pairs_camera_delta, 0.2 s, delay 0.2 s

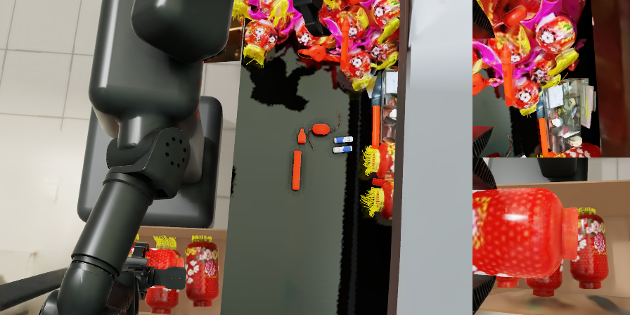R -238 285 1516, 0 6 100, -5 100 -6, 88. L 243 -344 1466, 60 34 73, -22 94 -26, 94. Camera 1554, 0 -25 -97

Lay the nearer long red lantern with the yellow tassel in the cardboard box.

R: position x=+1 y=+9 z=+31 rotation rx=+0.3 ry=+0.4 rz=-0.5 grip=-27
